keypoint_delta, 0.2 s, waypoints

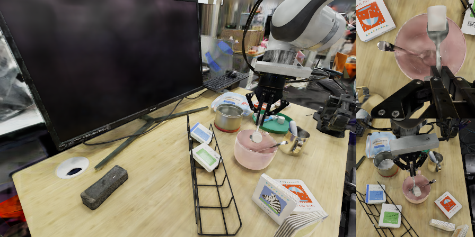R 283 303 481, -18 92 -34, -89 0 46, 11. Camera 439, 2 53 85, 100 -3 0

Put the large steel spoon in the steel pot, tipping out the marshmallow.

R530495566512501503528501485
